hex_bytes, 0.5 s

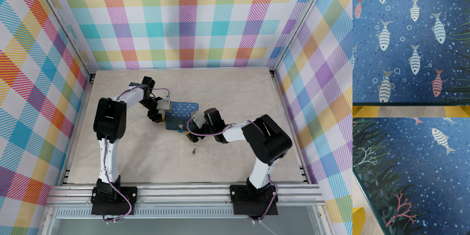R 70 937 493, -57 69 45, 63 1 78, 92. L -90 923 566, 53 85 -3, -8 1 -100, 62. Camera 966, -2 86 51, 100 3 0

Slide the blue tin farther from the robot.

7FC7FC8007FF80080C05D8047FB801802800800597
